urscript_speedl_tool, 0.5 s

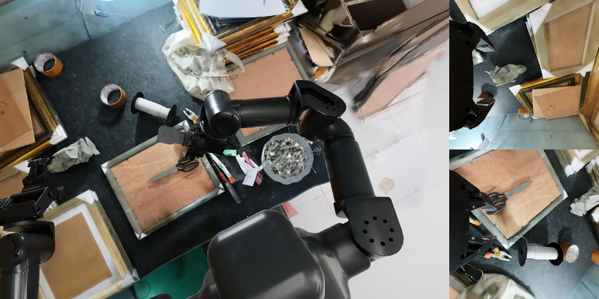R -122 884 149, -37 92 13, 19 -6 98, 60. L -552 833 48, -19 82 54, -16 -57 81, 104. Camera 967, 0 99 14, 100 0 0

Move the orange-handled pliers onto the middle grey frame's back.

speedl(in_tool([-0.055, 0.135, -0.016, -0.35, 0.20, 0.88]), a=5) # right
rq_move(109) # right
speedl(in_tool([0.000, 0.000, 0.000, 0.00, 0.00, 0.00]), a=5) # left
rq_move(7) # left
